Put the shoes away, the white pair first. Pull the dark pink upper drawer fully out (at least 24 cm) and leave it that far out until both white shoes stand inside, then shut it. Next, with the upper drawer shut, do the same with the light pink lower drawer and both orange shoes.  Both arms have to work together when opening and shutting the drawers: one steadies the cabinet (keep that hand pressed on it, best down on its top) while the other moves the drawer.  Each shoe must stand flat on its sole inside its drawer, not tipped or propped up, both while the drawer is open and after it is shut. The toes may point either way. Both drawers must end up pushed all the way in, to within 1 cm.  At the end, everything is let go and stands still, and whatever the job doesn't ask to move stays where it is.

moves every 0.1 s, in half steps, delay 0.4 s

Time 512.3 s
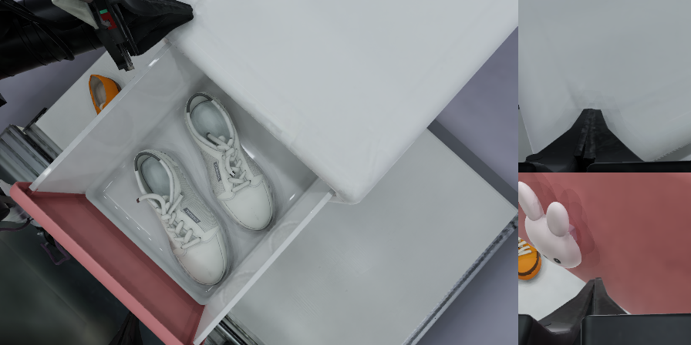C587 R459618213511511599599500489000 L482591305591515539539502408000

R549490576 L505558508486498516500
R536488560505496497500 L505558508486498516500
R536478560507496500500 L504558507486500516500
R539466561512494500500 L504558507486500516500
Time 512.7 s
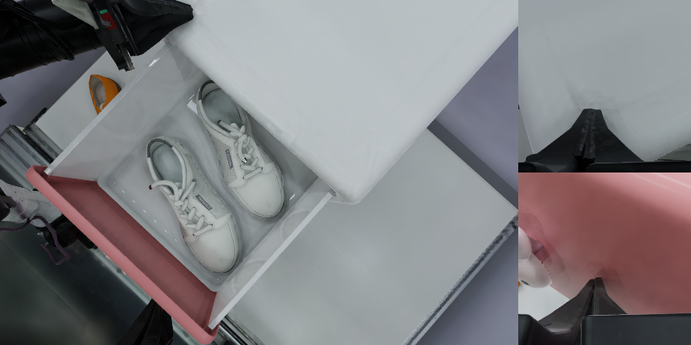C587 R468619222514512598599500486000 L482591305591515539539502408000

R552458571513496501500 L504558507486500516500
R544456557514498500500 L504558507486500516500
R545456559514498500500 L505558508486500516500
R545456559514498500500 L505558508486500516500
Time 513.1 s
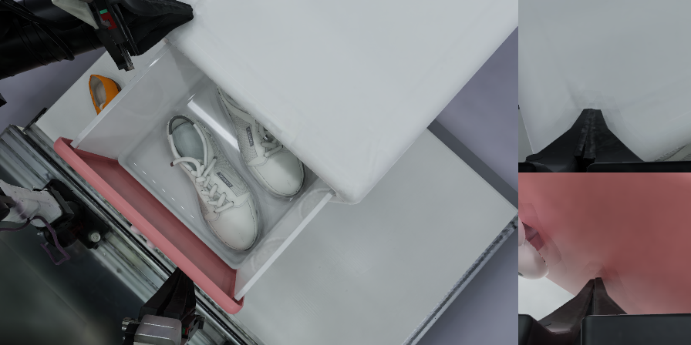C587 R476623231516516597599498484000 L482591305591515539539502408000

R555452572516498499500 L505558508486498516500
R548452560518500498500 L505558508486498516500
R549452561518500498500 L505558508486498516500
R549452561518498498500 L504558507486500516500
